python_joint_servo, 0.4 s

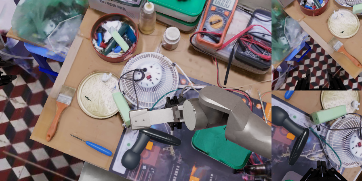R joints 71 31 -106 -104 13 40 40, 321 -5 115, 6 26 -96, 90 41 17, 2. L joints -15 108 65 -104 -59 -4 -28, 291 441 173, 38 -37 -85, -71 -71 0, 37. Camera 132 26 1097, 22 7 -97, 31 -95 0
right.servo_j([1.232, 0.536, -1.850, -1.816, 0.219, 0.702, 0.702])
right.gripper.move(0.002)
left.servo_j([-0.263, 1.892, 1.141, -1.822, -1.037, -0.065, -0.486])
left.gripper.move(0.037)

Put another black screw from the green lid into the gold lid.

right.servo_j([1.065, 0.254, -1.722, -1.615, 0.211, 0.764, 0.600])
right.gripper.move(0.000)
left.gripper.move(0.038)
